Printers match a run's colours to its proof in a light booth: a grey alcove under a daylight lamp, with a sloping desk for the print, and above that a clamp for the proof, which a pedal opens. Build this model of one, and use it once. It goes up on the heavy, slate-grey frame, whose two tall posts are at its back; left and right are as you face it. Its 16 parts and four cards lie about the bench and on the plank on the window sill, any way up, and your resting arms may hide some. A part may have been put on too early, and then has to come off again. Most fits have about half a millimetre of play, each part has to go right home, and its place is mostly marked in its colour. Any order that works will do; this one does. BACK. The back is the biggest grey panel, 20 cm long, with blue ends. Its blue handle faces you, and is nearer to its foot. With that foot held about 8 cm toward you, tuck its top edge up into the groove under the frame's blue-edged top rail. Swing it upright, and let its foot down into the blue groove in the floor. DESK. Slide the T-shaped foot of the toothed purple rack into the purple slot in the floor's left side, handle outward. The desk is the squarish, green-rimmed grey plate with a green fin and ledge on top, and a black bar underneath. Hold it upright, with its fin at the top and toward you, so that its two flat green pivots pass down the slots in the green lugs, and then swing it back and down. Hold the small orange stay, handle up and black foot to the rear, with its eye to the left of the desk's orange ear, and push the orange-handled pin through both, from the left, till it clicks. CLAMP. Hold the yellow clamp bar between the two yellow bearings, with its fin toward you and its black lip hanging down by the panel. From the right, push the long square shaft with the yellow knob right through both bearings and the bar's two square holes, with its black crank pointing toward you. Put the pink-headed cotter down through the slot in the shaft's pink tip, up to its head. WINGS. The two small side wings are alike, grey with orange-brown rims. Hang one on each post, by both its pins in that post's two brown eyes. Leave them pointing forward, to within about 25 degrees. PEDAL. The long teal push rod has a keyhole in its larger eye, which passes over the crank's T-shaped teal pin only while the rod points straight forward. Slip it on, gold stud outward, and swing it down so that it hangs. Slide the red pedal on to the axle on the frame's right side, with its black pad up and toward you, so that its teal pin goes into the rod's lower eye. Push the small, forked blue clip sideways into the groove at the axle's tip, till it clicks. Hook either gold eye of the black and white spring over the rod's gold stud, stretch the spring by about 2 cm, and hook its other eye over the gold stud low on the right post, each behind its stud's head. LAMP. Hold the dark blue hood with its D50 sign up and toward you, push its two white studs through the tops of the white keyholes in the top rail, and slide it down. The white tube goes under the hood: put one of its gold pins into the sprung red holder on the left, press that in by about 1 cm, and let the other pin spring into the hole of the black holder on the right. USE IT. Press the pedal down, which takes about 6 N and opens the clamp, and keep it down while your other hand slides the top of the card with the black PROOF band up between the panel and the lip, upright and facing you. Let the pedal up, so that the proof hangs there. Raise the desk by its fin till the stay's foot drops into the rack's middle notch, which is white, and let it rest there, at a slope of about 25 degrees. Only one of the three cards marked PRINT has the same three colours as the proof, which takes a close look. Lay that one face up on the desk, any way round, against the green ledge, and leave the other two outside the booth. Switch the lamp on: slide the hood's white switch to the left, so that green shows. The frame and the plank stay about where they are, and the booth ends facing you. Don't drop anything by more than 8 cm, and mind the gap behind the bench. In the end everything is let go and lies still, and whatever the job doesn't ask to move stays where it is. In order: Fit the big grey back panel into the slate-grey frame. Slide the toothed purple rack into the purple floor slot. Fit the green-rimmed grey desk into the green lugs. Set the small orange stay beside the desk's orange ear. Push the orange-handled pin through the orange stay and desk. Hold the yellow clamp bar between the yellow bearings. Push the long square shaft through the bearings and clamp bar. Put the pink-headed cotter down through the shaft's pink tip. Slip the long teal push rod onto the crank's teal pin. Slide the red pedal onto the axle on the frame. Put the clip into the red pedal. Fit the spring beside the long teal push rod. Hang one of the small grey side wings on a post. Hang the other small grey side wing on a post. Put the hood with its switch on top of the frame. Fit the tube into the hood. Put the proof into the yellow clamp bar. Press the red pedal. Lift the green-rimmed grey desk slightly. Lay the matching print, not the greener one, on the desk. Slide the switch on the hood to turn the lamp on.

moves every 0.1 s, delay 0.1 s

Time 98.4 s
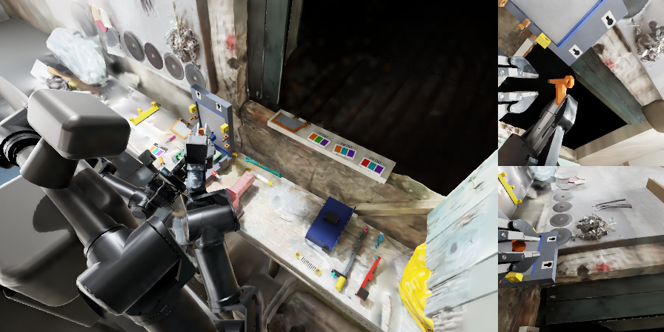C551 R464636401494491599599513507016e488673272 L468653397571446545509443418020e357676391

R477491516498488495490e525491532
R474489516497487493490e529486537
R472489515496486491490e531481540
R471489514496485489490e533475543
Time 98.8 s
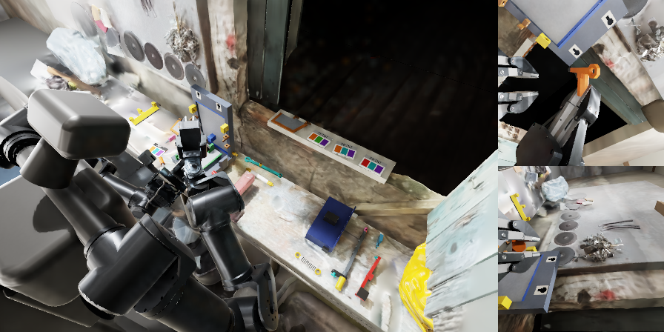C551 R454635406477498597597508523016e498669284 L468653397571446545509443418020e357676391

R472491512495485487490e533469543
R473493508494485485490e533462543
R477495505493486483490e532456541
R482497501492487482490e529450538
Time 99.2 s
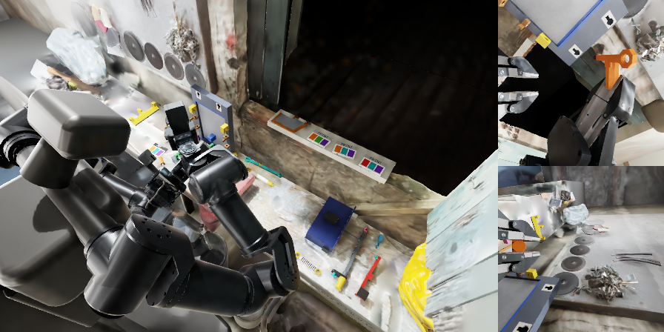C551 R442634409457514589590496544016e510657300 L468653397571446545509443418020e357676391

R489498499492488481490e526446534
R495498497492490480490e522443530
R502499494492492480490e518441525
R507498492492493480490e515440520
